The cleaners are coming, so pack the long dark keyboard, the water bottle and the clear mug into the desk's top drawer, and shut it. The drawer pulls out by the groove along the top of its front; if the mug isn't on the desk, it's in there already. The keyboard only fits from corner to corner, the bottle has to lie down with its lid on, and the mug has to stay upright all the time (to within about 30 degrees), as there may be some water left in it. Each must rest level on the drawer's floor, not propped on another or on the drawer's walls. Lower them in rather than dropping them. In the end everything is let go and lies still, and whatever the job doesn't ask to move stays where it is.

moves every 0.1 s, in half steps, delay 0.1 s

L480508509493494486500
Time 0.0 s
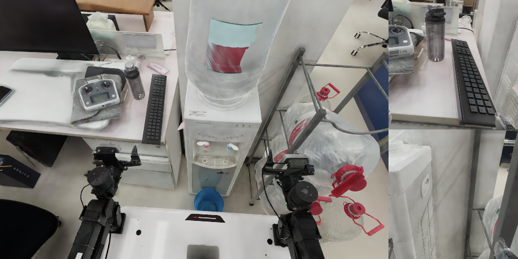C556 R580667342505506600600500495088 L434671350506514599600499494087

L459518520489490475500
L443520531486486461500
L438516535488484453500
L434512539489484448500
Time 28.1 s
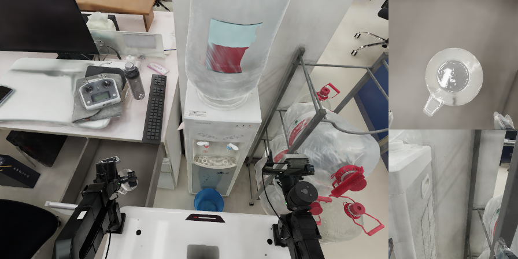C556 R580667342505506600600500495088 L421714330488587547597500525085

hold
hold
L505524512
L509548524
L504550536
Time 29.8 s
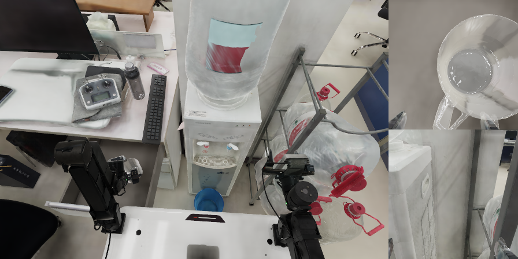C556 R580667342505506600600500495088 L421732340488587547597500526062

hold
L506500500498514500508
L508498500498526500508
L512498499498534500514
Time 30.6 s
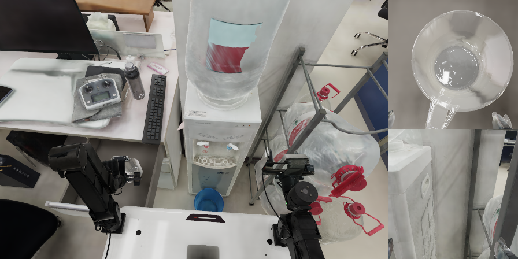C556 R580667342505506600600500495088 L423731341500587549600500500084

L514504541514514499500
L511500556520506499500
L509496562524504497500
L507498552522500497500
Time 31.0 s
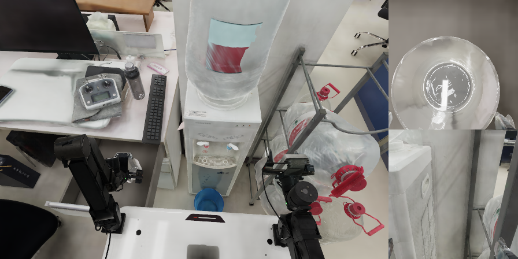C556 R580667342505506600600500495088 L425733348505584555600500491087

L506496542520500497500
L503494526512500497500
L503494512506500498500
L502498502502500498475
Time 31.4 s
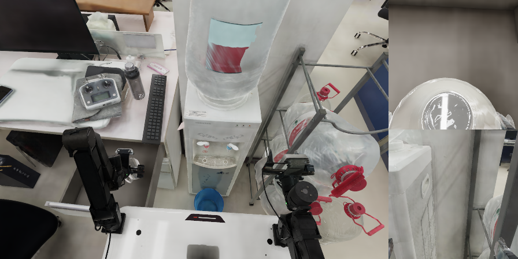C556 R580667342505506600600500495088 L425732355506578563600501490087

L502498500502500498475
L502498502500500498487
L502498502500500498487
L502500500500500498487
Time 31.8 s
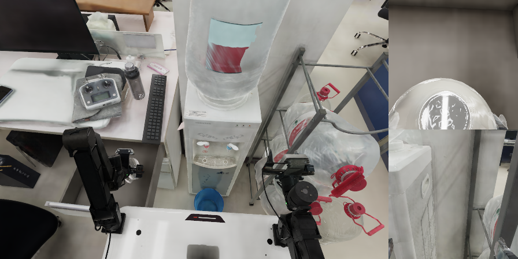C556 R580667342505506600600500495088 L425732355506578563600500490075

hold
hold
L498484502
L496470504
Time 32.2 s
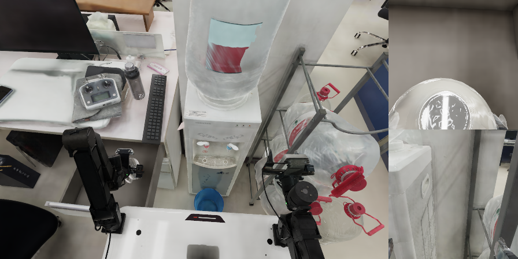C556 R580667342505506600600500495088 L425732354507578563600499490075

L475480513
L455494522
L433500531
L426500538
